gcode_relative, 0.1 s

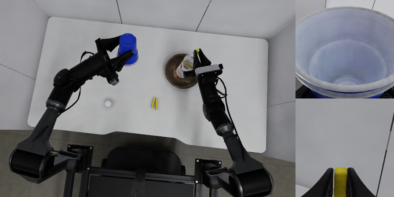R 459 -158 299, 95 31 -6, 31 -95 1, 11. L 400 93 433, 55 -81 23, 84 51 -21, 55. Camera 155 -1 1017, 16 2 -99, 11 -99 0

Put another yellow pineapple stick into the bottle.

T1 G91 G1 X-0.3 Y0.2 Z-7.0 A0.1 B-0.2 C0.2 S0.0
T2 G91 G1 X0.0 Y0.0 Z0.0 A0.0 B0.0 C0.0 S53.9
